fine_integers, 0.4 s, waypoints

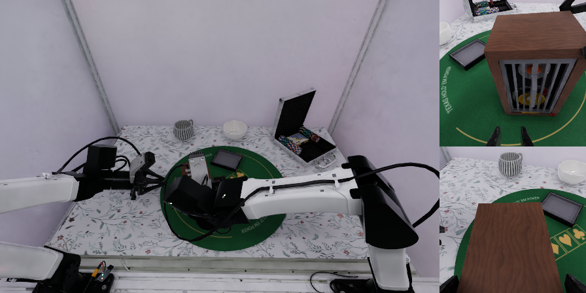R 227 72 172, 85 23 -47, 27 -96 1, 95. L 268 203 134, 32 -85 -41, -94 -32 -7, 18. Camera -167 -1 655, 76 2 -65, 2 -100 0
22702,7155,17216,-25637,-3511,-15347,9460,26763,20295,13373,17879,-13408,12236,1774

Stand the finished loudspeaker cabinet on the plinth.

25156,8028,16688,-24513,-3390,-16646,9460,27776,23656,12245,18067,-11438,13187,1774
